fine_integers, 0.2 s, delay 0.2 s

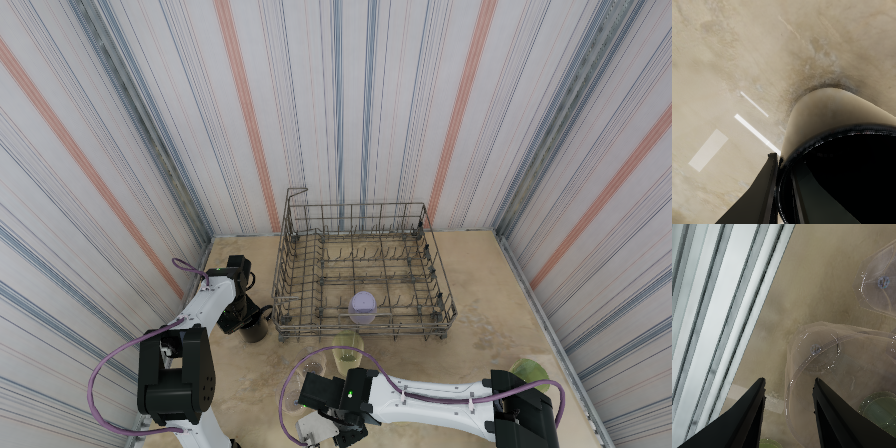R 96 64 81, -1 18 -98, 91 40 7, 34. L 339 348 85, 3 21 -98, 70 -70 -13, 9. Camera -57 44 898, 70 2 -72, -1 -100 -3
9617,6366,8072,-16477,-25442,-2255,3371,33855,34788,8473,-27301,-11184,-1550,917

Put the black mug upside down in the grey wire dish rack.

9578,5204,12928,-16452,-25418,-2413,3412,34061,34606,12950,-27354,-11772,-2131,0
